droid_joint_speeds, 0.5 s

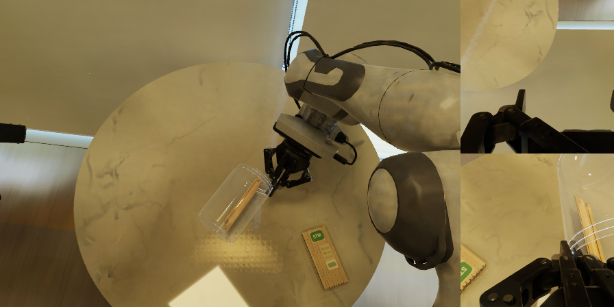R joints 3 37 8 -105 26 98 26, 431 -99 80, -68 40 -61, 51 86 0, 5. L joints 2 -63 8 -161 4 126 5, 349 366 399, 46 0 -89, 0 100 0, 88. Camera 70 -48 969, 45 6 -89, 13 -99 0

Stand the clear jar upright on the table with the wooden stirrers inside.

[0.18, -0.62, -0.04, -0.48, -0.17, 0.49, 0.19, 1.00, 0.00, 0.00, 0.00, 0.00, 0.00, 0.00, 0.00, 0.00]
